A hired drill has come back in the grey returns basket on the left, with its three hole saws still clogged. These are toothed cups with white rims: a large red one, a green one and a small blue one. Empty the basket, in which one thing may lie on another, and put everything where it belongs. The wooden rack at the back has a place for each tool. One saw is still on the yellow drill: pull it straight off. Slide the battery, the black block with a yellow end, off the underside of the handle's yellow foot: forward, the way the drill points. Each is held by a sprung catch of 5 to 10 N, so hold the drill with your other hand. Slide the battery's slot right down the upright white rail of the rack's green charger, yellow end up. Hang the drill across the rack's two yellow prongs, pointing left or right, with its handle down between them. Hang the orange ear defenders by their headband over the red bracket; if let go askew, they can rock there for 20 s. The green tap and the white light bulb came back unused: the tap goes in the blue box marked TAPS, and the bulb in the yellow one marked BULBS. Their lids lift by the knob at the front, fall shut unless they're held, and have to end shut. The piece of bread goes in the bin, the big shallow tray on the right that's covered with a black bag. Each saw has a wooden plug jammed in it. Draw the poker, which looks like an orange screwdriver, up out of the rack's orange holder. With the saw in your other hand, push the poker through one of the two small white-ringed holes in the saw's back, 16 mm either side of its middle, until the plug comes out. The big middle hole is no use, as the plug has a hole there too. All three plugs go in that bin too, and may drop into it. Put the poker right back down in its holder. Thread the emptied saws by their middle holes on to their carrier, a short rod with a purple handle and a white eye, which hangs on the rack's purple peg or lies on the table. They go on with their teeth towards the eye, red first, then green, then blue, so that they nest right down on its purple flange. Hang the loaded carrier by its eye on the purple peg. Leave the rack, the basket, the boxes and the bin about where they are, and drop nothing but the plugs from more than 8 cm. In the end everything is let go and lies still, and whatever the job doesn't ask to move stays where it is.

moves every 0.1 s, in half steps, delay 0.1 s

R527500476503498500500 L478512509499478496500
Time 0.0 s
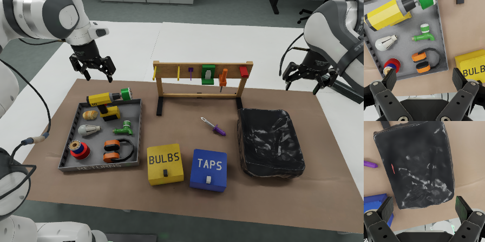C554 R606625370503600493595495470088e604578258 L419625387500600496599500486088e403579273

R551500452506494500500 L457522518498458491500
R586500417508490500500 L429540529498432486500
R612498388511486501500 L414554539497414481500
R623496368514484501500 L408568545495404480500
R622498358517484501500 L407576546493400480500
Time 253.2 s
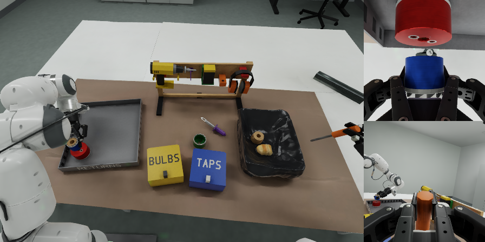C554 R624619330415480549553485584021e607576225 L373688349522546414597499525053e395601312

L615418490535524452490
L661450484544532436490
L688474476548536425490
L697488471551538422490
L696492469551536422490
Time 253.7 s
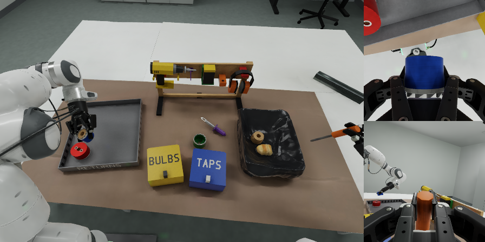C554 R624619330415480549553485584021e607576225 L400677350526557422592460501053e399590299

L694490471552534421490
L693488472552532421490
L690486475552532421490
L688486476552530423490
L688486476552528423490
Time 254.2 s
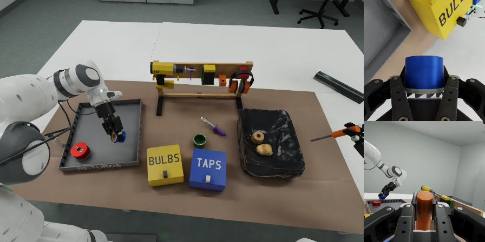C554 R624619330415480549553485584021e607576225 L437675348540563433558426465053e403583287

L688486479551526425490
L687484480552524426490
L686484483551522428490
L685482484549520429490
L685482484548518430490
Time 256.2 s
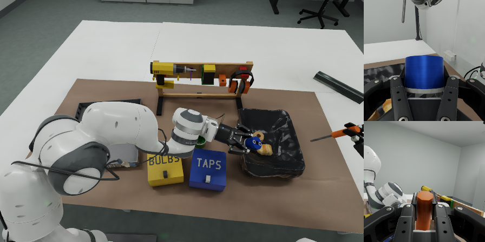C554 R624619329415480549552485584021e606576225 L580665337593507465465508407053e437601299

L698486529519478464490
L693488528517478468490
L660490528514480474490
L630490531512482478490
L583490536507484483490
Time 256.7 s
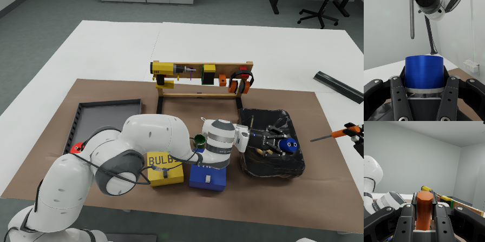C554 R624619329415480549552485584021e606576225 L611664336596495473474523406053e453619303

L548490538503488489490
L524488535502490493490
L511488530502490493490
L510488523502492496490
L507490520502492496490
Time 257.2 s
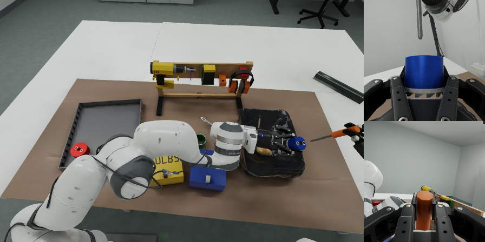C554 R624619329416480550553485584021e606576225 L616664338597491475478525406053e458626303

L508494515500494497490
L507498507
L506500503
L503500500
hold
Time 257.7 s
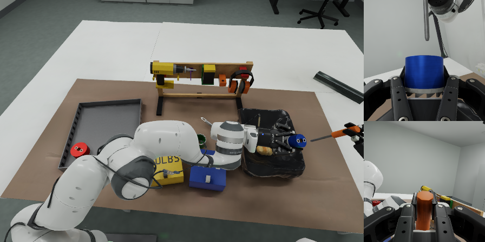C554 R624619329416480550553485584021e606576225 L617663340597490478481525405053e459627303

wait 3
R493502501501500501490
R486502499503500503490
R476504500505500506490
R467502500507500507490
R464502502507500507490
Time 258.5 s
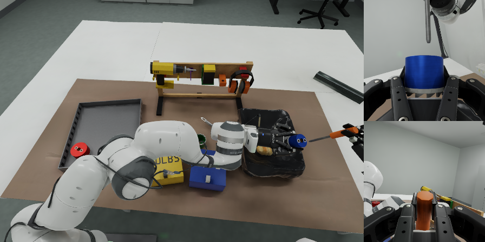C554 R623620329416478550554485583021e606576224 L617663340597490478481525405053e459627303

R464500502505498506490
R470504506504498504490
R477506507
R482506510
R485506511
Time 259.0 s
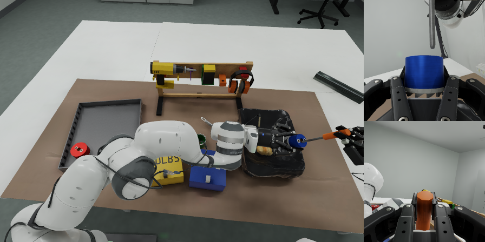C554 R619622329417474549554484583021e606576224 L617663340597490478481525405053e459627303

R489502512
R491500511
R494498511
R494498511
R494498511
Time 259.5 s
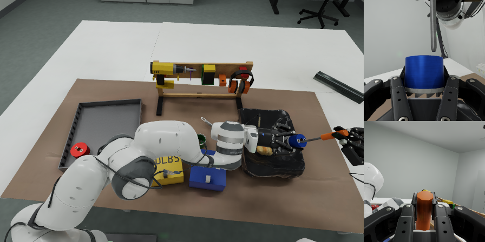C554 R618623329417474549554484583021e606576224 L617663340597490478481525405053e459627303

R494500508
R497500506
hold
hold
hold
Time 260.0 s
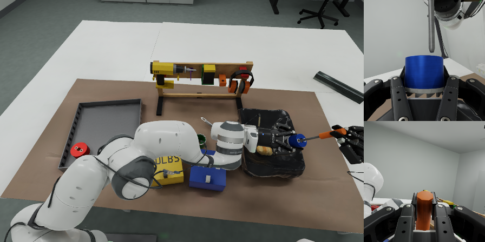C554 R617623330417474549554484583021e606576224 L617663340597490478481525405053e459627303

hold
R503502503
R503504503
R503506506
R503508506
R501510507
R500512508
R500514508
R498514507
R500512506
R500510506
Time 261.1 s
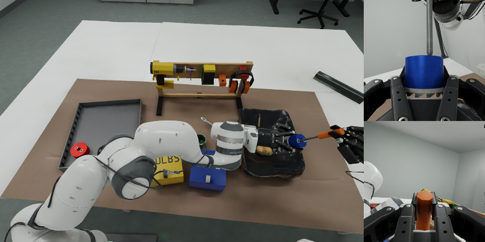C554 R617624331417474549554484583021e607576225 L617663340597490478481525405053e459627303

R500508506
R501506504
R500506503
R500504503
R500504503
R500504503
R500504503
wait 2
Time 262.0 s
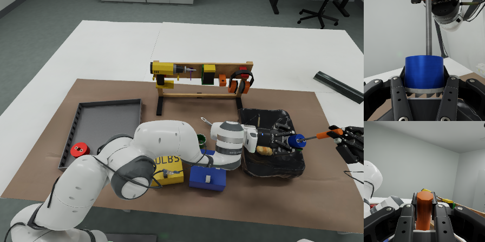C554 R617625331417474549554484583021e607576226 L617663341597491478481525405053e458627303

L503498497
L503496497
R500502500 L503496497
R500504503 L503496497
R498508504 L503496497
R497510506 L503496497
R497514506 L503498497
R495516507 L503498497
R494518508 L503496497
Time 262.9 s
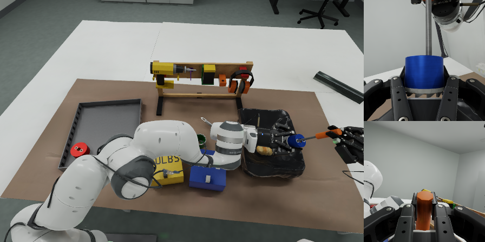C554 R616626331417473549554484583021e608576227 L617663341597491478481525405053e458627303

R492522510 L503496497
R491526511 L503496497
R491530511 L503496497
R492526510
R494522508 L500502503
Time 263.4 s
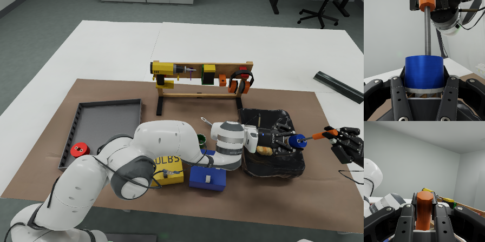C554 R615629333416473548553484583021e609576230 L617662340597490478481525405053e458627303

R494518508 L501506504
R495516507 L501506504
R494516505 L501506504
R494518505 L500506503
R495518507 L500504503
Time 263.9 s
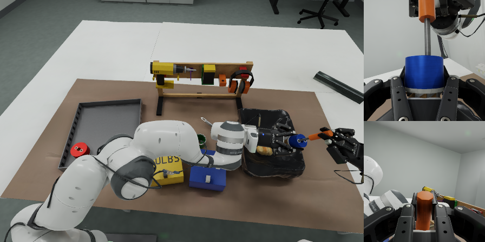C554 R614632334416473547552484584021e610576233 L617662340597490478481525405053e458627303

R495520507 L500504503
R494518505 L500506503
R496514504 L500506503
R496510504 L500506503
R497508503 L500506503
